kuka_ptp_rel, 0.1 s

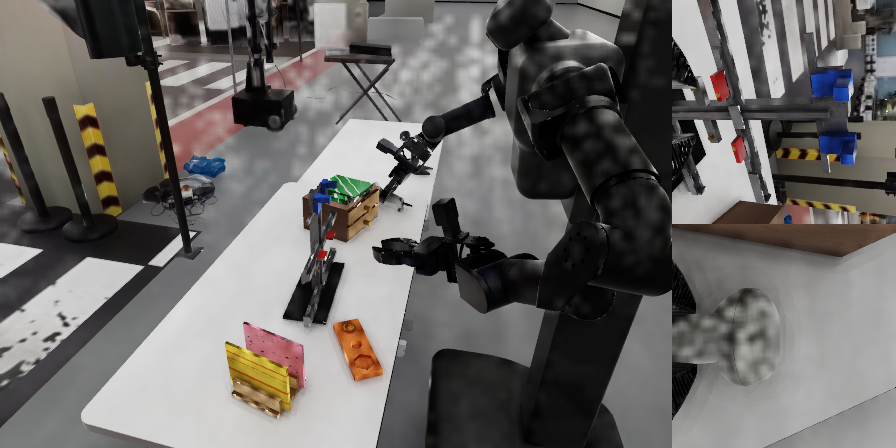R joints 10 -61 13 -92 -86 31 -29, 376 -497 34, 44 -15 -88, -32 -95 1, 32. L joints 23 71 -44 -128 29 -20 34, 308 151 223, 86 -44 -27, -46 -89 0, 31. Camera 221 1039 797, 19 -85 -50, -98 -21 0

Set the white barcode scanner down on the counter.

R: PTP_REL {A1 -0.04, A2 -0.04, A3 0.02, A4 0.02, A5 -0.04, A6 0.06, A7 0.00}
R: GRIP(0.0)
L: PTP_REL {A1 -0.02, A2 0.04, A3 0.02, A4 0.07, A5 0.05, A6 -0.03, A7 -0.04}
L: GRIP(31.9)
